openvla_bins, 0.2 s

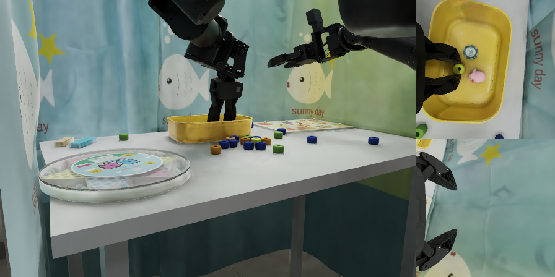R 247 -264 1226, -61 15 78, 77 -12 63, 92. L 35 -20 1012, -13 91 40, 86 -10 50, 26. Camera 194, 0 -98 -19

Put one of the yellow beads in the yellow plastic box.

128 128 128 128 128 128 255 127 127 128 128 128 128 106
